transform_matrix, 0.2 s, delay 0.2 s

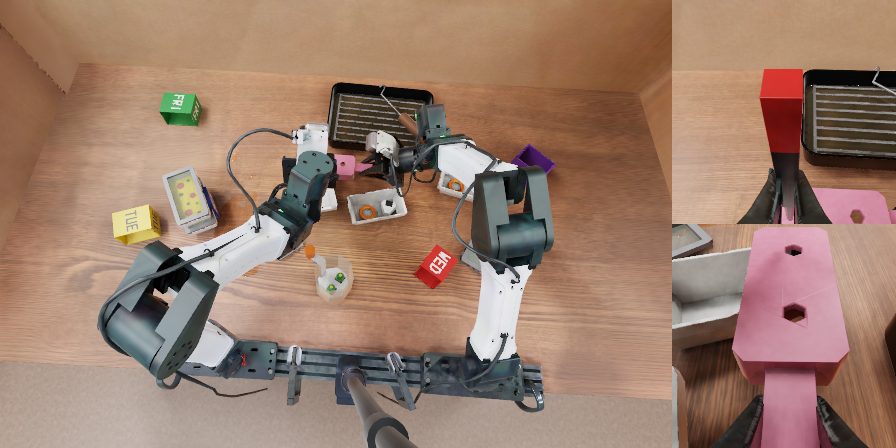R 437 -18 65, 7 84 -54, 100 -5 4, 22. L 414 98 182, 93 0 -36, 0 -100 0, 8. Camera -19 39 858, 37 1 -93, 6 -100 1
right matrix: -0.007 0.998 0.068 0.437 0.540 -0.053 0.840 -0.018 0.841 0.043 -0.539 0.065; gripper: 0.022
left matrix: 0.355 0.002 0.935 0.414 -0.002 -1.000 0.003 0.098 0.935 -0.003 -0.355 0.182; gripper: 0.008

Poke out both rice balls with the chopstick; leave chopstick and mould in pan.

right matrix: 0.002 1.000 0.010 0.422 0.499 -0.010 0.867 -0.010 0.867 0.003 -0.499 0.061; gripper: 0.000
left matrix: 0.359 0.001 0.933 0.414 -0.005 -1.000 0.003 0.098 0.933 -0.006 -0.359 0.180; gripper: 0.000
